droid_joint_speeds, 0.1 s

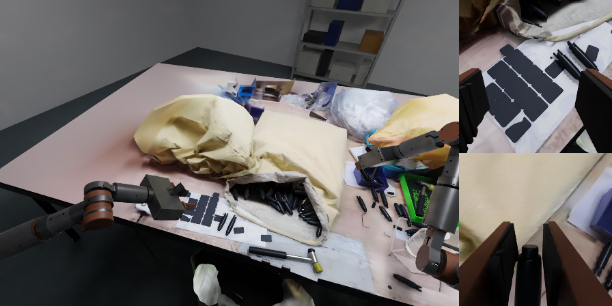R joints -69 69 129 -101 30 109 -30, 707 -494 197, 47 21 -86, 28 -96 -8, 16. L joints -106 -67 142 -117 -18 58 -14, 595 125 142, 39 -63 -67, -85 -52 0, 54. Torso joints 465. Base. Camera 152 -2 751, 74 -2 -67, -1 -100 1

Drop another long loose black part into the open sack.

[0.00, 0.00, -0.11, 0.03, 0.04, 0.00, 0.02, 1.00, 0.00, 0.00, 0.00, 0.00, 0.00, 0.00, 0.00, 0.25, 0.000, 0.000, 0.000, 0.00]
